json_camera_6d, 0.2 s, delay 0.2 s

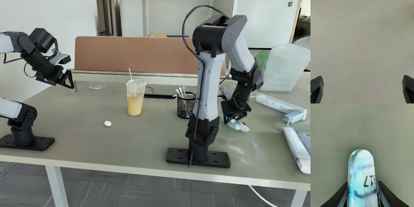R 311 72 913, -8 74 67, 98 -8 20, 34. L -385 -80 903, 26 51 82, 90 17 -40, 97. Camera 454, 0 -92 -40
{"right": {"position": [0.311, 0.072, 0.913], "rotation": [-0.204, -0.671, 0.713, 0.976, -0.083, 0.200], "gripper": 0.034}, "left": {"position": [-0.385, -0.080, 0.903], "rotation": [0.344, -0.845, 0.409, 0.901, 0.174, -0.397], "gripper": 0.097}}

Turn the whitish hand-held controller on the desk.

{"right": {"position": [0.313, 0.050, 0.904], "rotation": [-0.312, -0.658, 0.685, 0.943, -0.129, 0.306], "gripper": 0.027}, "left": {"position": [-0.385, -0.080, 0.903], "rotation": [0.343, -0.846, 0.408, 0.901, 0.174, -0.397], "gripper": 0.098}}
